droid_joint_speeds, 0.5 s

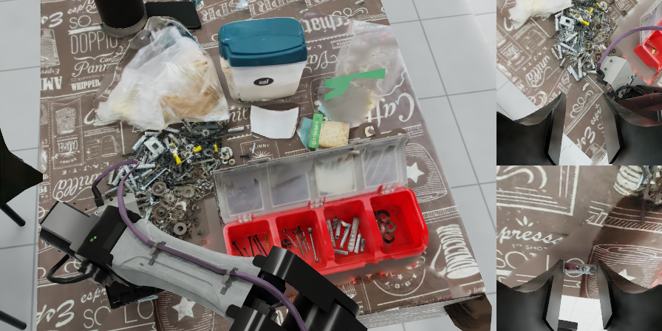R joints 64 134 109 -56 8 42, 205 183 19, 19 8 -98, 35 -94 -1, 36. L joints 36 91 88 -74 54 58, 312 309 237, 58 -57 -58, -56 -80 22, 38. Camera -1 -1 868, 45 3 -89, 1 -100 -2

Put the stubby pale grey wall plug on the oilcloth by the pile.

[0.00, 0.00, -0.02, 0.02, 0.00, -0.01, 0.67, 0.00, 0.00, 0.00, 0.00, 0.00, 0.00, 0.56]
